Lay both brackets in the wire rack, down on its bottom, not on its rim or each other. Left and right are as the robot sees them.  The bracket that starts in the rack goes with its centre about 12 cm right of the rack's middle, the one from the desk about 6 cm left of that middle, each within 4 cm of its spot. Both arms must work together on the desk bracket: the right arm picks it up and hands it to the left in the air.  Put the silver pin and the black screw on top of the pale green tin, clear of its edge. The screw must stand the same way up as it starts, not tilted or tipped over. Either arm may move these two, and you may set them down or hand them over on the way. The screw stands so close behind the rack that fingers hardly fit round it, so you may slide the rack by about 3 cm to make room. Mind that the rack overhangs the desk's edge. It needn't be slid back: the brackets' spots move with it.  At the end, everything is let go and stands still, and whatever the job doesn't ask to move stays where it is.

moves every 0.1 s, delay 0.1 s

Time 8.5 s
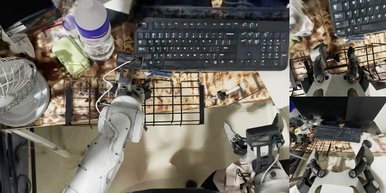C578 R564774298482528594598502519121e595746162 L493815330510575565599501483064e451762220

L500499506
L500499507
L500499504
L500499502
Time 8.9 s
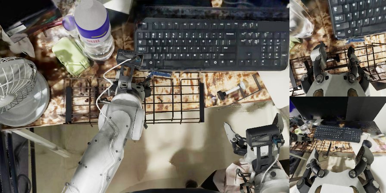C578 R564774298482528594598502519121e595746162 L493815331510575565598502483064e451762221

L500499501501500500515
L500499501501500500515
L500499500500500500512
hold
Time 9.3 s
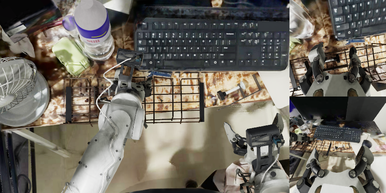C578 R564774298482528594598502519121e595746162 L493814332510575565598502483076e451762222

hold
hold
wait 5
L500500500500500500470
L500500500500500500470
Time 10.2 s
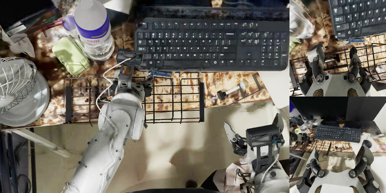C578 R564774298482528594598502519121e595746162 L493814332510575565598502483073e451762222

L500500500500500500481
L500500500500500500485
L500500500500500500485
L500500500500500500485
L501500497
L501500494500499500490
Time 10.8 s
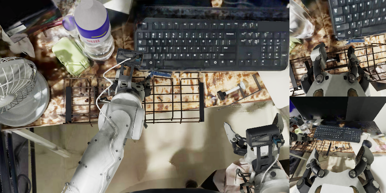C578 R564774298482528594598502519121e595746162 L493814332510575565598502483064e451762221

L501500493
L501500496
hold
L501500500500499500515
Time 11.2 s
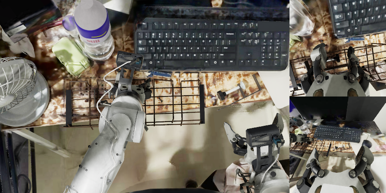C578 R564774298482528594598502519121e595746162 L493814330510575565599502484064e451762220

L501500500500499500515
L501500500500500500512
hold
hold
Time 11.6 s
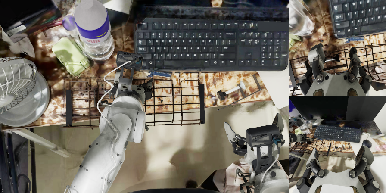C578 R564774298482528594598502519121e595746162 L493814330509575566599502484077e451762220

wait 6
L499486500
L499471500499501501500
L495474505496504503488
L492486508492508505488
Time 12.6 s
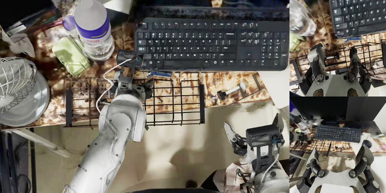C578 R564774298482528594598502519121e595746162 L493807330510578562598503481074e450761223

L488495509489509507479
L486497510488509507485
L486498510487510507479
L485498510488510508485
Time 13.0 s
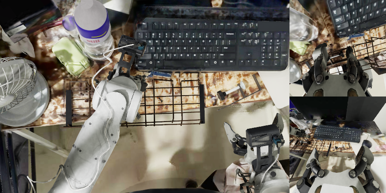C578 R564774298482528594598502519121e595746162 L490807331509587548594508468052e449757233

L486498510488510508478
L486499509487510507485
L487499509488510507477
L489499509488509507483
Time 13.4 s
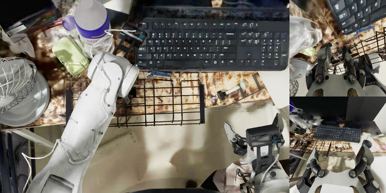C578 R564774298482528594598502519121e595746162 L484807335504596528586511450023e449749247

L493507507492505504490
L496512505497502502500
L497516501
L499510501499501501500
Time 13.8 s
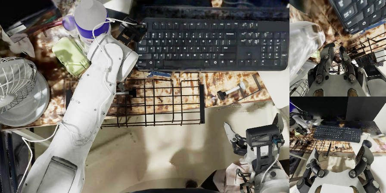C578 R564774298482528594598502519121e595746162 L481811337501598520583511445013e451742254

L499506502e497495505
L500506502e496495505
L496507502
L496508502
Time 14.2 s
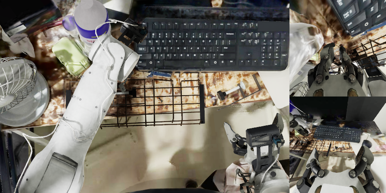C578 R564774298482528594598502519121e595746162 L481814337500598520582511444013e451741255

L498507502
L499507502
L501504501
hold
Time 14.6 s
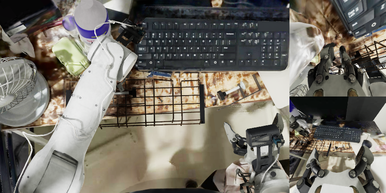C578 R564774298482528594598502519121e595746162 L480816338500598520583511445013e451740256

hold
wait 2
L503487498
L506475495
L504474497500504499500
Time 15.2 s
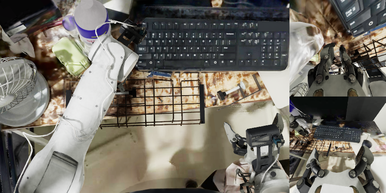C578 R564774298482528594598502519121e595746162 L481813337500598519582511444013e451741255

L501480498500507500500
L497490498500512502500
L498497497500516502500
L496501496499518503500
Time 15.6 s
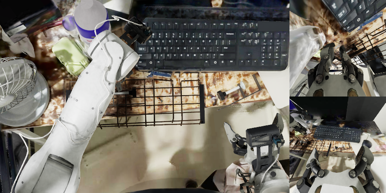C578 R564774298482528594598502519121e595746162 L482806336502598520573512433013e448742255

L496501497499518503500
L497500498500518503500e486496504
L497499499500517503500e485495504
L494499499500518504500
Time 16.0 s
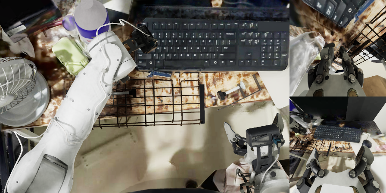C578 R564774298482528594598502519121e595746162 L481807334503598518552514416013e444741255

L496499498500518503500
L496500498500518502500
L496500499500518502500
L496499499500518503500e484488508
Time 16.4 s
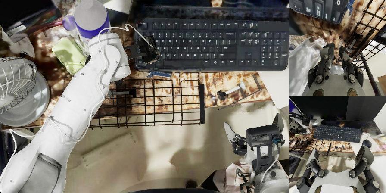C578 R564774298482528594598502519121e595746162 L479807333504599517523515404013e440739257

L496499499500518503500e482485509
L491498500500518505500
L493499499500518504500
L496499500500518503500
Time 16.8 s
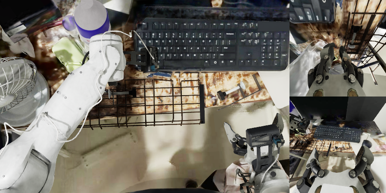C578 R564774298482528594598502519121e595746162 L478807333504599515496515401013e434734260

L494499500500518503500e480469516
L492499501500518503500e479458521
L486498503501519506500
L487498502500519506500
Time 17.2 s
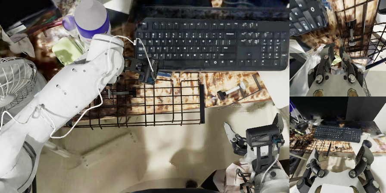C578 R564774298482528594598502519121e595746162 L478807332506599513473514405013e429725264

L489498502500519505500
L487497504501518505500
L488498503501518504500
L491499502500518504500
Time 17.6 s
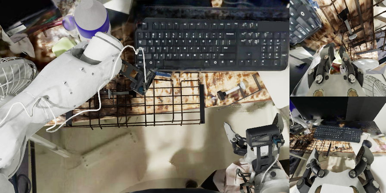C578 R564774298482528594598502519121e595746162 L474806333504599512444513418013e429710270

L493500501499518504500e508478507
L493499503500518504500
L491498505501518504500
L492499504500518503500
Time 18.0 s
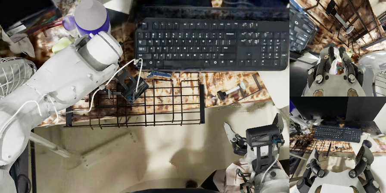C578 R564774298482528594598502519121e595746162 L472807333503599510424509436013e432703272

L493499503500518503500e513482505
L493499504500518503500e514482504
L491498505500519504500
L492499505500518504500
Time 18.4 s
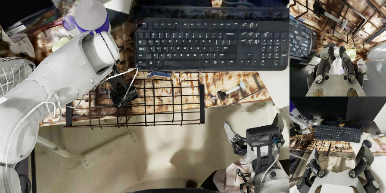C578 R564774298482528594598502519121e595746162 L469807334502600509409505459013e436698273

L494499504500518503500
L495500503500518502500
L494501503500517503500
L495508504500511502500
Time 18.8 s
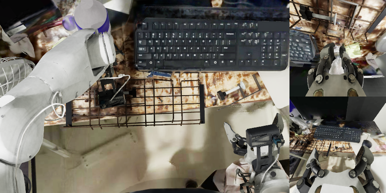C578 R564774298482528594598502519121e595746162 L467807335500600508401501484013e439697274

L498513504500505501500
L498516503500503501500
L500510501
L500508500
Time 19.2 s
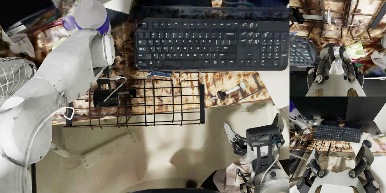C578 R564774298482528594598502519121e595746162 L466811337499600508401500489013e441700274

L500508500
L500509500
L500508500
L501508500
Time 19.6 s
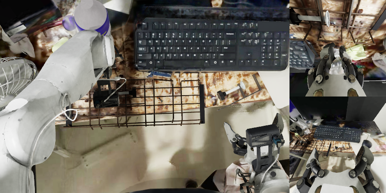C578 R564774298482528594598502519121e595746162 L466814337499600509401500489013e442703273

L501508500
L501506500
L500503499
hold
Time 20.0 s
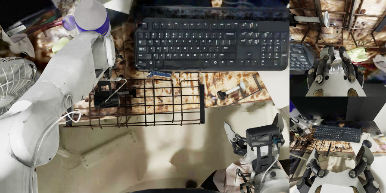C578 R564774298482528594598502519121e595746162 L466816337499600508401500489013e443705273

hold
hold
hold
L497506501503495500500
L495511500506490501500
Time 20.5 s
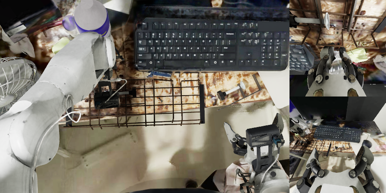C578 R564774298482528594598502519121e595746162 L466817338498599511401500487013e443705273

L498511496503493501500
L501507496
L501505499
L501504499
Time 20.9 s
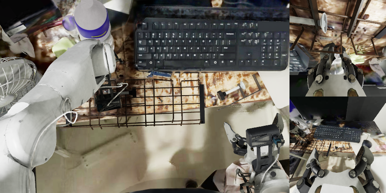C578 R564774298482528594598502519121e595746162 L465820337497599514402499481013e442707273

L502503499
L502501500
L502501500500500499487
L502501499500500499487
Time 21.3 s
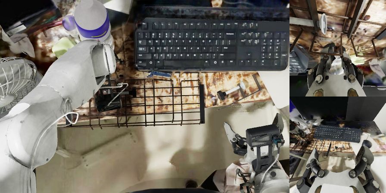C578 R564774298482528594598502519121e595746162 L465821337497599514402500481005e442708272

hold
hold
hold
L501491500
L501482501
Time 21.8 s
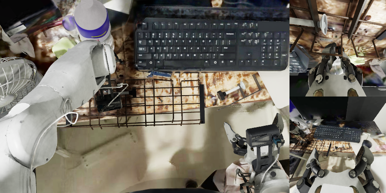C578 R564774298482528594598502519121e595746162 L465820336497599513402500481005e441707273

L501485503
L501494503
hold
hold
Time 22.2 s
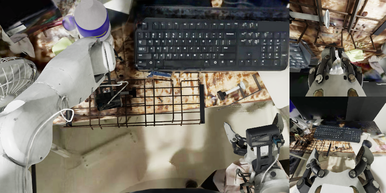C578 R564774298482528594598502519121e595746162 L465817337498599514402500481005e439702273

L498489499
L497478498
L484477499502502501496
L472483498504504501496
L477492497502503501496
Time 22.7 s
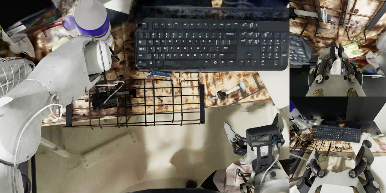C578 R564774298482528594598502519121e595746162 L460809336497599516401500484005e435697273

L476498504502503501496
L472501511503504501496
L466502512503503502496
L474502516503503501496
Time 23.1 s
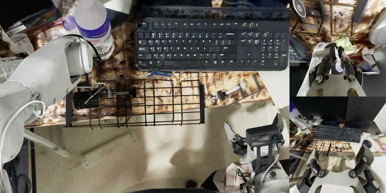C578 R564774298482528594598502519121e595746162 L450809340497598520401499489005e429695272

L481503516502502501496
L484503516502502502496
L489502513
L491502510
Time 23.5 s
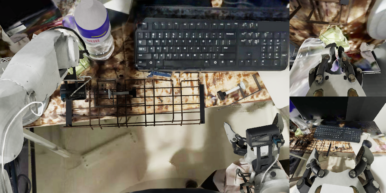C578 R564774298482528594598502519121e595746162 L444810345497597523400499491005e429697272

L494501506
L497504503501501501496
L499506502
L499508503
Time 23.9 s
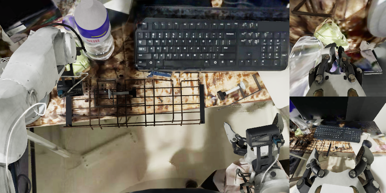C578 R564774298482528594598502519121e595746162 L442811348497597523400498492005e430700272

L498507503
L499507501
L499507500
L500504500
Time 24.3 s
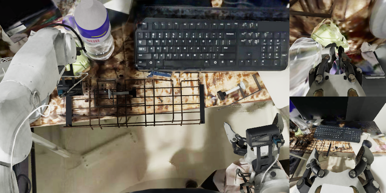C578 R564774298482528594598502519121e595746162 L442813349496597524400498492005e432703272

hold
hold
hold
L500500500500501500514
L500500500500501500511
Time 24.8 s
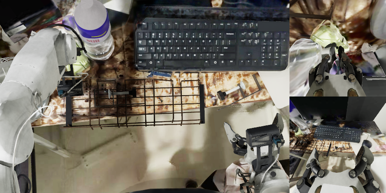C578 R564774298482528594598502519121e595746162 L442814349496597524400498493006e432704272

L500500500500500500508
hold
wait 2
L500493499
L500485499
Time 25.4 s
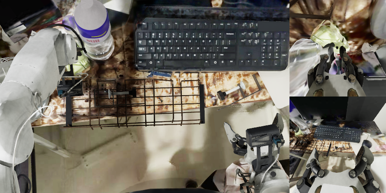C578 R564774298482528594598502519121e595746162 L442814349497597523400498493014e431703272

L504484491500493497500
L508487483499488495500
L516491476498486493500
L520492476498484493500
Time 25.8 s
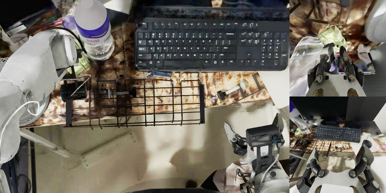C578 R564774298482528594598502519121e595746162 L444809342498598522402503478014e426696271

L525493477497483493500
L528493480498483493500
L531494483498483493500
L533496483497484493500
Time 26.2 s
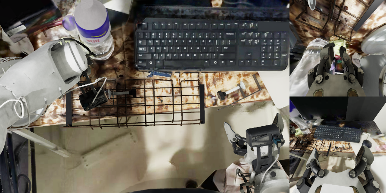C578 R564774298482528594598502519121e595746162 L454806333502598518412510454014e422695270

L536499485497484494500
L536500486498484494500
L525500492499491496500
L525500492498491496500
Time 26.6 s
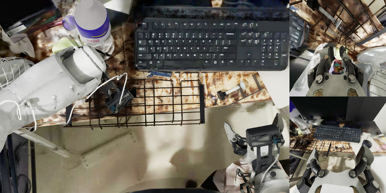C578 R564774298482528594598502519121e595746162 L466806328506599516423515437014e422697270

L530500492498486496500e513503504
L527500493498490496500e514498505
L525500494499491497500
L528501495499487496500
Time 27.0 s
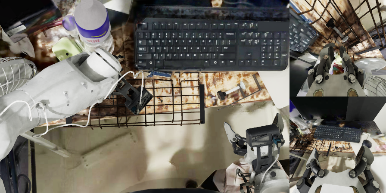C578 R564774298482528594598502519121e595746162 L476806325509599514435516425014e426699271

L528501494498491496500
L528501494498490496495
L531501494499486496495
L528501494499490496500e514503503
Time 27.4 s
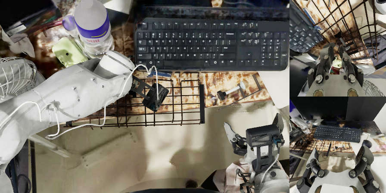C578 R564774298482528594598502519121e595746162 L489807322512598513453517413011e431702272

L528502493498490496500e514504502
L529501494498487496500
L526501493499490496500
L527501492499490496500
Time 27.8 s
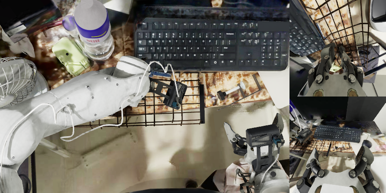C578 R564774298482528594598502519121e595746162 L500808318516598513467518407010e437705272

L529501493498487496500
L528501493498490496500
L519506495499493497500
L513511497499494498500
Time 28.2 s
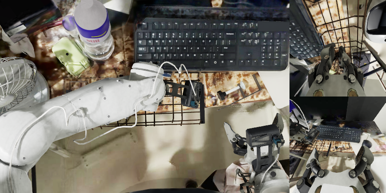C578 R564774298482528594598502519121e595746162 L509808316518597513481517403010e441708272

L511511496499495499500
L506510498
L502509499
L500509501
